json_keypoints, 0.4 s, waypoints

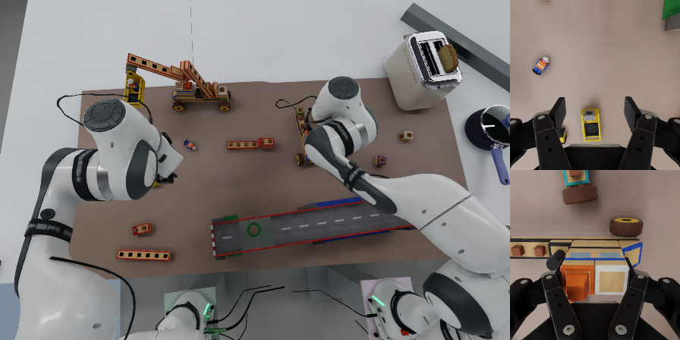R 621 -86 112, 1 -1 -100, -99 -10 0, 64. L 517 379 226, 0 0 -100, -100 -7 0, 68. Camera 324 140 934, 23 -2 -97, -5 -100 1
{"right": {"points": [620.6, -84.8, 231.7, 663.1, -81.6, 111.9, 579.5, -90.3, 111.5]}, "left": {"points": [516.9, 379.6, 346.2, 473.1, 376.3, 226.3, 560.6, 382.2, 226.2]}}

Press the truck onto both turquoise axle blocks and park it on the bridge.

{"right": {"points": [602.5, -107.3, 252.6, 624.8, -105.4, 132.7, 581.1, -110.9, 132.5]}, "left": {"points": [517.1, 379.6, 346.1, 472.9, 376.2, 226.2, 561.0, 382.4, 226.0]}}
